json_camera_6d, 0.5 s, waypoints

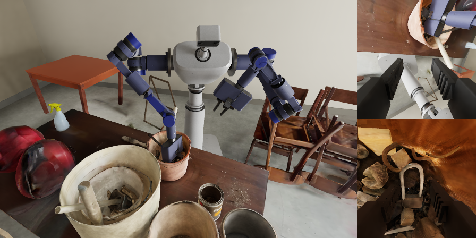R -24 247 1033, 6 94 34, -45 33 -83, 33. L 194 -40 936, -47 67 58, -85 -51 -11, 34. Base. Camera 862, 0 -83 -56
{"right": {"position": [-0.024, 0.247, 1.033], "rotation": [0.889, 0.103, -0.446, -0.453, 0.331, -0.828], "gripper": 0.033}, "left": {"position": [0.194, -0.040, 0.936], "rotation": [-0.219, 0.546, -0.809, -0.855, -0.507, -0.111], "gripper": 0.034}, "base": [0.000, 0.000, 0.000]}

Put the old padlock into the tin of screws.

{"right": {"position": [-0.023, 0.250, 1.034], "rotation": [0.890, 0.102, -0.444, -0.452, 0.332, -0.828], "gripper": 0.033}, "left": {"position": [0.194, -0.040, 0.936], "rotation": [-0.219, 0.544, -0.810, -0.854, -0.508, -0.110], "gripper": 0.034}, "base": [0.000, 0.000, 0.000]}
